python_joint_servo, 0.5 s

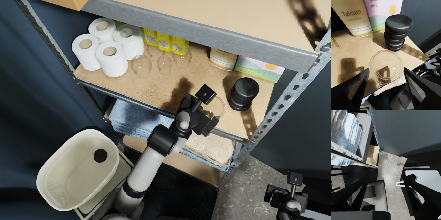R joints 44 17 16 -138 11 58 -3, 359 -287 -219, 56 -7 -83, -13 -99 0, 89. L joints -2 20 -17 -143 6 75 -22, 529 27 63, 62 -53 -58, -65 -76 0, 84. Torso joints 706. Base. Camera 169 67 743, 45 13 -88, 14 -99 -7
right.servo_j([0.760, 0.290, 0.278, -2.401, 0.186, 1.018, -0.060])
right.gripper.move(0.089)
left.servo_j([-0.032, 0.342, -0.296, -2.490, 0.112, 1.315, -0.378])
left.gripper.move(0.084)
torso.move(0.706)
base.move(0.000, 0.000, 0.000)

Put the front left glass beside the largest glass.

left.servo_j([-0.028, 0.355, -0.275, -2.527, 0.120, 1.334, -0.377])
left.gripper.move(0.090)
